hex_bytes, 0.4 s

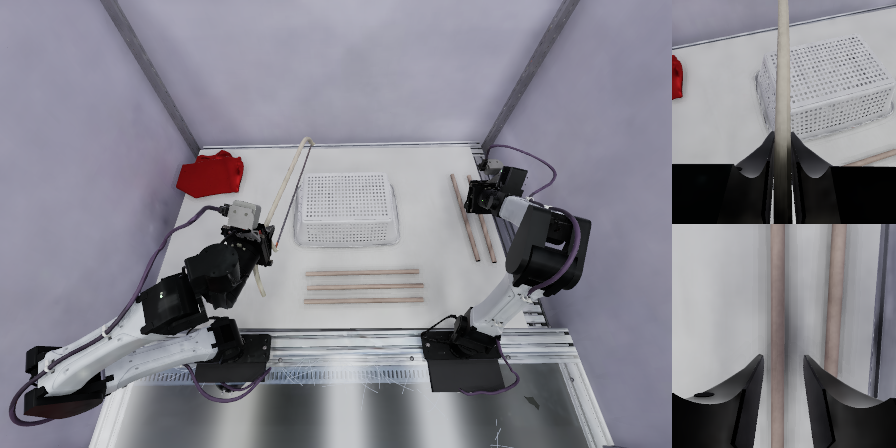R 434 798 545, -1 71 71, 100 -1 3, 30. L -156 544 314, 27 18 95, 96 0 -27, 10. Camera 860, -1 86 51, 100 2 0

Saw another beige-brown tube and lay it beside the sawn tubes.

7308058AB8037F7803A40800800800800800800FFF
